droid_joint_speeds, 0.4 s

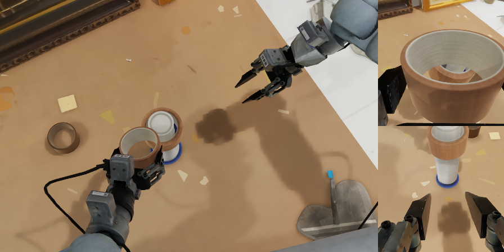R joints -11 38 -42 73 30 6 -68, 453 -146 269, -10 74 -67, 99 14 0, 42. L joints 41 -24 53 -124 -60 -12 -38, 380 108 280, 77 -39 -50, -36 -92 17, 86. Camera 112 67 1190, 30 -7 -95, -24 -97 0

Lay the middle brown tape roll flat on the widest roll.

[0.00, 0.00, 0.00, 0.00, 0.00, 0.00, 0.00, 0.59, -0.04, -0.20, 0.00, 0.27, 0.39, -0.09, 0.15, 0.55]
